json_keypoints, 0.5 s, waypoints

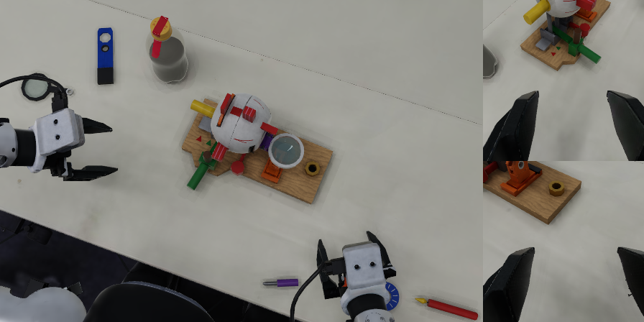R 236 -165 63, 76 39 -52, 47 -88 3, 65. L 245 198 128, 38 -72 -58, -88 -48 2, 54. Camera 84 -55 941, 24 8 -97, 31 -95 0
{"right": {"points": [145.3, -211.7, 126.2, 216.3, -127.8, 61.9, 256.3, -202.6, 64.5]}, "left": {"points": [199.1, 284.3, 198.3, 212.0, 180.4, 128.9, 277.1, 215.9, 127.6]}}

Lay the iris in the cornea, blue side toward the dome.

{"right": {"points": [62.6, -234.1, 105.2, 166.2, -191.9, 44.4, 166.0, -277.2, 44.8]}, "left": {"points": [199.8, 286.4, 198.6, 213.6, 182.1, 129.8, 279.1, 218.8, 128.2]}}
